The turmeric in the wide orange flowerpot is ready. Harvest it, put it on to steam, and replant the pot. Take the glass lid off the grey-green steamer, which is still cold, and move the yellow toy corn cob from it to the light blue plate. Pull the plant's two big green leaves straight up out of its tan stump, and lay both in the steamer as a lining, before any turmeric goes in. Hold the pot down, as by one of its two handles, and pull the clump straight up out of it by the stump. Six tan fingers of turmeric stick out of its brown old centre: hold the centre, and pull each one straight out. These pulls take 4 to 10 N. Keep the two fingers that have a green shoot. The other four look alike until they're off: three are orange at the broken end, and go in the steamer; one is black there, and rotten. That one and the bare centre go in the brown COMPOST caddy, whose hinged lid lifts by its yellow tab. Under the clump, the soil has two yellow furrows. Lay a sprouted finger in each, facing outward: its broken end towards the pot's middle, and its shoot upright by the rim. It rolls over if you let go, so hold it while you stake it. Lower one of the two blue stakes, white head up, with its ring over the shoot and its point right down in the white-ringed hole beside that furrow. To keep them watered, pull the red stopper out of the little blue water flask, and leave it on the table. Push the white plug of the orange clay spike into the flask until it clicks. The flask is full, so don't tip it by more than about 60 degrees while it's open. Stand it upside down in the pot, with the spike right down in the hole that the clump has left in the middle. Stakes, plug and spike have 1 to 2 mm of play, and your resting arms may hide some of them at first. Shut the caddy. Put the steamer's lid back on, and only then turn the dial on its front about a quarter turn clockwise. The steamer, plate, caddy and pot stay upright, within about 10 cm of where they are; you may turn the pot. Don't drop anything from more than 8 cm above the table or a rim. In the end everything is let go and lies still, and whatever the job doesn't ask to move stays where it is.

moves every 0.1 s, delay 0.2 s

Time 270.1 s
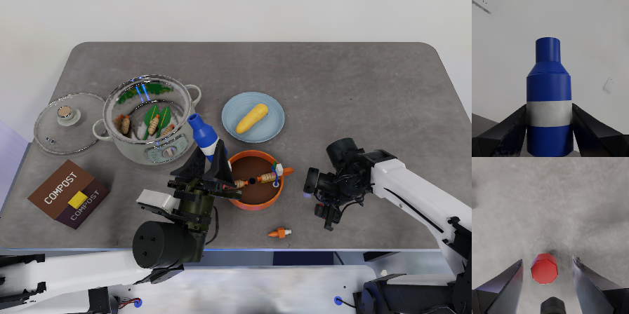C562 R554675307483599500536507593042 L490603314522472593578448466038

R483470490500489500500
R479479486500486499500
R476488484501485499500
R476500483501485499500
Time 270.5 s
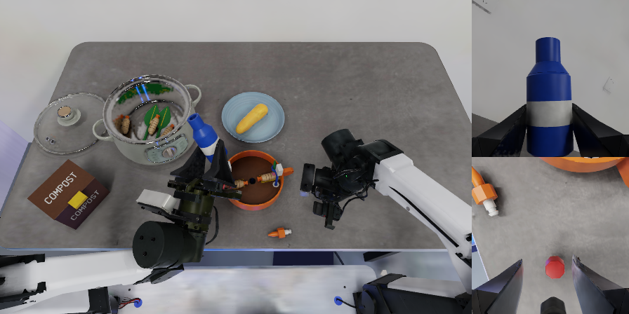C562 R548665305482598499525505597042 L490603314522472593578448466038

R477507485502486500500
R479511486502487499500
R481510490503489500500
R485509492502491500500
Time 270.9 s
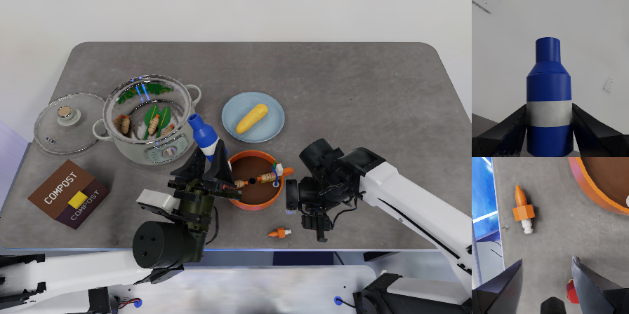C562 R539664298483598496506505600042 L490603314522472593578448466038

R492506496502495500500
R493505497502496499500
R493504497502496499500
R493505497501496500500
